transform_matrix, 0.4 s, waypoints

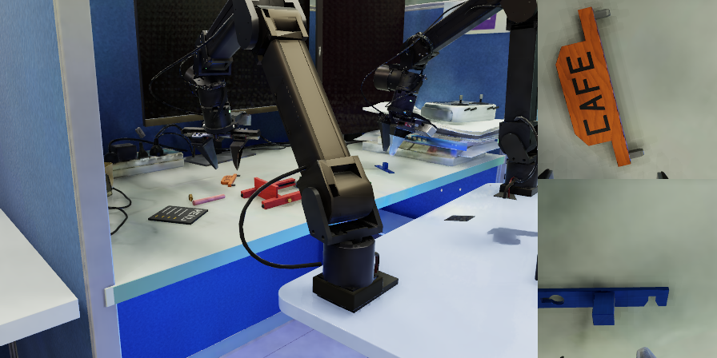R 304 -264 60, 11 23 -97, -87 49 2, 31. L 460 140 52, 15 -28 -95, -87 -50 1, 47. Camera -294 702 267, 71 -65 -26, -68 -74 0
right matrix: -0.483 -0.869 0.108 0.304 -0.838 0.494 0.230 -0.264 -0.254 0.021 -0.967 0.060; gripper: 0.031
left matrix: 0.474 -0.868 0.151 0.460 -0.823 -0.497 -0.276 0.140 0.314 0.006 -0.949 0.052; gripper: 0.047

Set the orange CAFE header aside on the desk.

right matrix: -0.483 -0.869 0.109 0.304 -0.838 0.495 0.230 -0.264 -0.254 0.020 -0.967 0.060; gripper: 0.030
left matrix: 0.643 -0.733 0.223 0.477 -0.687 -0.680 -0.256 0.118 0.340 0.011 -0.940 0.054; gripper: 0.046
